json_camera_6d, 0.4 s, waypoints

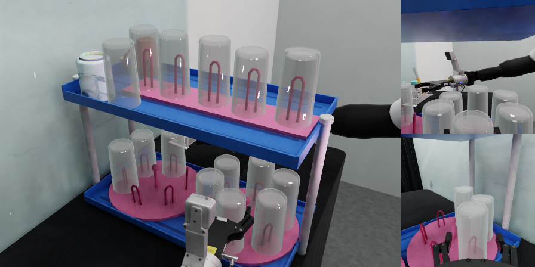R -17 1 1004, -94 16 -29, -33 -46 82, 71. L 60 151 739, 35 -52 78, 94 17 -31, 71. Camera 631, 0 -87 -49
{"right": {"position": [-0.017, 0.001, 1.004], "rotation": [0.004, -0.874, -0.486, -0.334, -0.459, 0.823], "gripper": 0.071}, "left": {"position": [0.060, 0.151, 0.739], "rotation": [-0.027, -0.836, -0.548, 0.936, 0.172, -0.308], "gripper": 0.071}}

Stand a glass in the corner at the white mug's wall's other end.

{"right": {"position": [-0.017, 0.001, 1.004], "rotation": [0.004, -0.874, -0.486, -0.335, -0.459, 0.823], "gripper": 0.071}, "left": {"position": [0.059, 0.151, 0.740], "rotation": [-0.023, -0.840, -0.542, 0.936, 0.173, -0.307], "gripper": 0.043}}
